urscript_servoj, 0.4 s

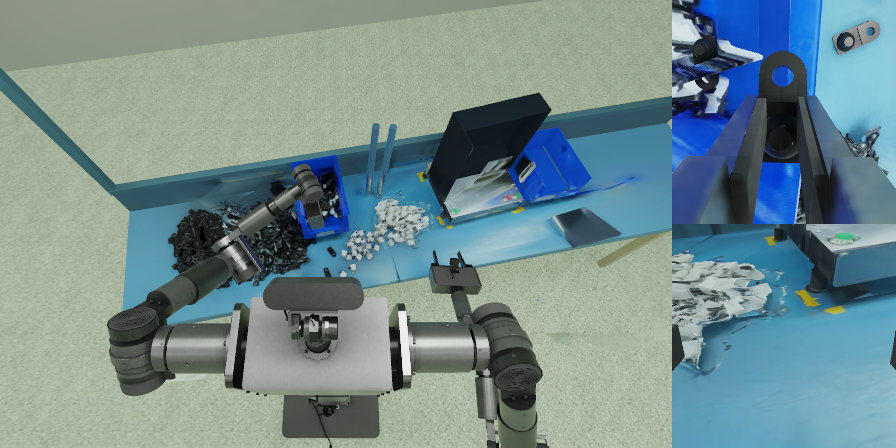R joints 61 -74 -76 -118 28 24 -6, 372 -424 118, 93 -2 -36, -3 -100 -3, 80. L joints -134 -108 144 -76 -29 109 14, 497 35 161, 3 -10 -99, -98 -20 -1, 11. Camera -121 -38 1332, 45 1 -89, 0 -100 -1
servoj([1.0711, -1.2919, -1.3328, -2.0654, 0.4851, 0.4150, -0.1068]) # right
rq_move(0) # right
servoj([-2.3382, -1.8932, 2.5087, -1.3333, -0.5104, 1.9003, 0.2365]) # left
rq_move(220) # left

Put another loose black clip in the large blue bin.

servoj([-2.5297, -1.9387, 2.5131, -0.7437, -0.6144, 1.5519, 0.5031]) # left
rq_move(255) # left
